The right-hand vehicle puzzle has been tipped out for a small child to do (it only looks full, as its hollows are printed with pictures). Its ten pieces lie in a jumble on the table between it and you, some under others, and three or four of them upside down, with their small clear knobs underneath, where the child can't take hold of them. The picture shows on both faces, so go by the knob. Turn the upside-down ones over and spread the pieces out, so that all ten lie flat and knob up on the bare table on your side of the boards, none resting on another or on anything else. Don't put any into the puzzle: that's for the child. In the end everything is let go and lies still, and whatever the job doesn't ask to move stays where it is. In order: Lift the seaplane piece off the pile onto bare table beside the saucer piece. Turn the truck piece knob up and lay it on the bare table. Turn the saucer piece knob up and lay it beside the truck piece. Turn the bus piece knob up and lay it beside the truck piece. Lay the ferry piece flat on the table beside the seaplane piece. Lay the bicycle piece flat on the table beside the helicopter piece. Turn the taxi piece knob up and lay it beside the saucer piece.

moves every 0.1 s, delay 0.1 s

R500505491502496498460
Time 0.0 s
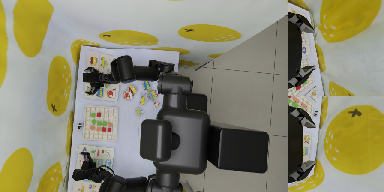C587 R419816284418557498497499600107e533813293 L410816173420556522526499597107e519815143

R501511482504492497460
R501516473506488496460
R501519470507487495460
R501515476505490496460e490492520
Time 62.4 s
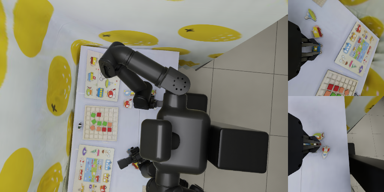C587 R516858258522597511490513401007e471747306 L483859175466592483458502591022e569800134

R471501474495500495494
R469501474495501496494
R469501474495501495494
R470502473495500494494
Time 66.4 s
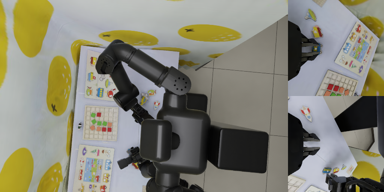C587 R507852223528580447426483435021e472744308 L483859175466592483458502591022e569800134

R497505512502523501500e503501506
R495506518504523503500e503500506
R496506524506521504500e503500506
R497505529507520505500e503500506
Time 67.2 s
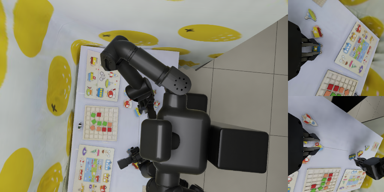C587 R503855245481589459404474489021e475744312 L483859175466592483458502591022e569800134

R506496538511510506500e504500505
R508493538511508506500e503500505
R509491535510507505500e503500505
R508490532510505505500e503499504
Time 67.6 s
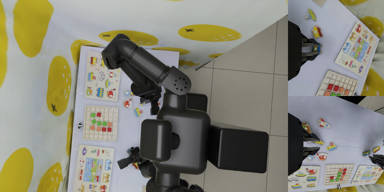C587 R505853260468592476406466497021e476745314 L483859175466592483458502591022e569800134

R507490528509504504500e502500503
R507490523507503503500e502500503
R505491520507502503500e502500503
R504492516506501503500e502501502
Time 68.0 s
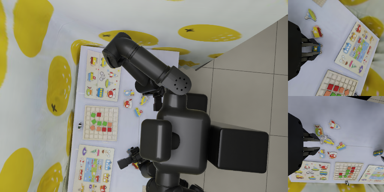C587 R506849270462592488408461497021e477744315 L483859175466592483458502591022e569800134

R504494510503500502500e501501501
R504497506e501500501
R502498503e500500501
hold
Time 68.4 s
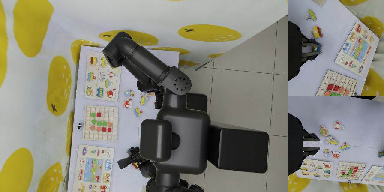C587 R508847274460591492409459495021e477745316 L483859175466592483458502591022e569800134

hold
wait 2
R500511497501498501500
R501521495501495501500
R503530494501491500500e503532498
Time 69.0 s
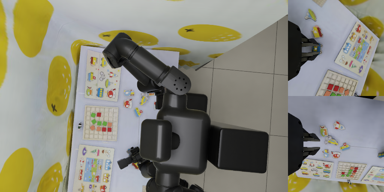C587 R508849273459591491409458493021e477747315 L483859175466592483458502591022e569800134

R504533494501489500500e507533500
R502531495500492500500
R501528495500495500500
R500516498e506515502
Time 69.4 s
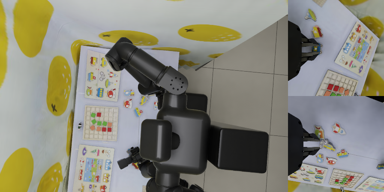C587 R508861271460591487411458482021e478758314 L483859175466592483458502591022e569800134

R499510498e509510507
R497510498
R497508499500500500479
R499504500500499500479
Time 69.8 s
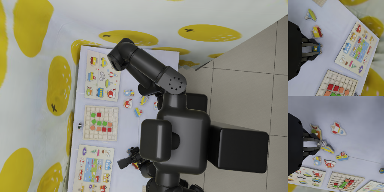C587 R508866270460591486411458481017e479762314 L483859175466592483458502591022e569800134

R500501500501499500488
R500501500501500500494
R500501500500500500494
R499501500500500500494
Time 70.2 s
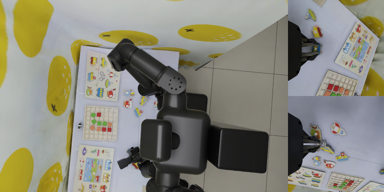C587 R508866270460591486412458480007e479762314 L483859175466592483458502591022e569800134

R499486501
R499471501
R499478500e505487512
R499493500e506498508
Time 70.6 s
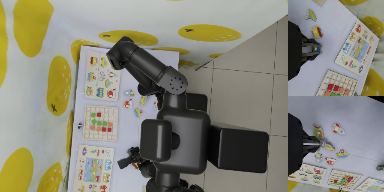C587 R508860270460591486411458480007e479758315 L483859175466592483458502591022e569800134

hold
hold
hold
R503500503504499498494
R505500508508499496494
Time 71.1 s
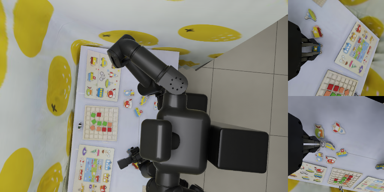C587 R508859271461592489411460479007e480758316 L483859175466592483458502591022e569800134

R506500511511498495494
R508501514513497494494
R509501519514497494494
R511501523514497493494
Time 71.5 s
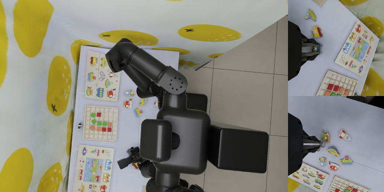C587 R512859277469595503409471471007e478759313 L483859175466592483458502591022e569800134

R512501525515497493494
R512501526515497493494
R510507520514497493494e494513481
R508511517515497493494
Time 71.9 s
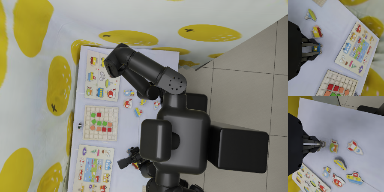C587 R518859288480595525408491462007e475763305 L483859175466592483458502591022e569800134

R503514509513498495494
R500515502511498496494
R499514500506499497494
R499513499
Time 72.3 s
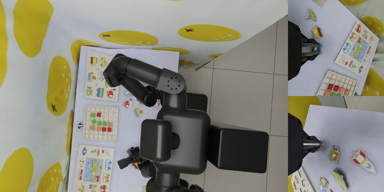C587 R519864291485591538409502459007e473768297 L483859175466592483458502591022e569800134

R500507500500500500516
R500503500500500500516
R499501500500500500513
R499501500501500500505
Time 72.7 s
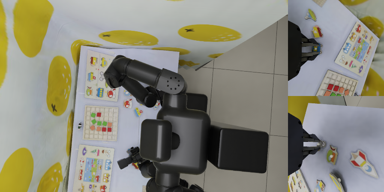C587 R519866290486591538409503459019e473770296 L483859175466592483458502591022e569800134

hold
hold
hold
hold
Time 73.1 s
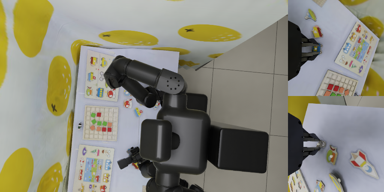C587 R519867290486591539409503459021e473770295 L483859175466592483458502591022e569800134

R499488499500499500540
R498475497499499500540
R491480484496495498540
R485491472494492495531
